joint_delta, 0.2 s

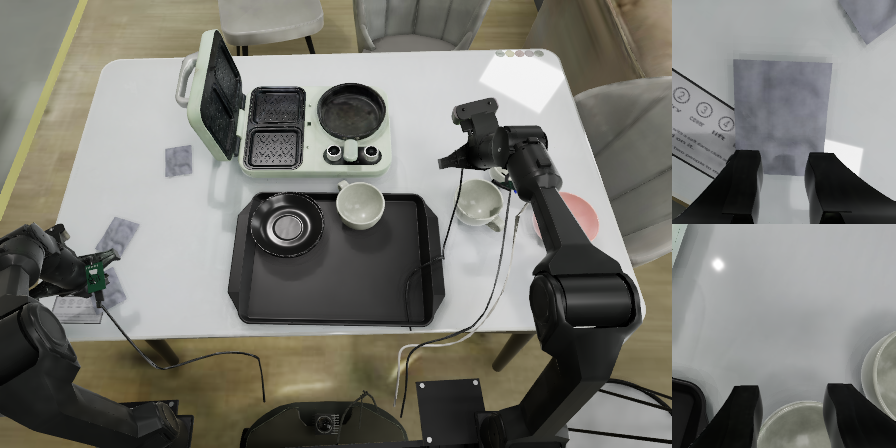R joints 1 110 -92 2 44 -13, 495 -276 158, 52 3 -85, 22 -97 10, 29. L joints 34 101 -61 -4 50 5, 270 470 59, 5 4 -100, 53 -85 0, 20. Camera 7 -13 856, 44 1 -90, -1 -100 -1

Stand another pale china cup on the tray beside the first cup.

R439567410461531575501 L500500500500500500499
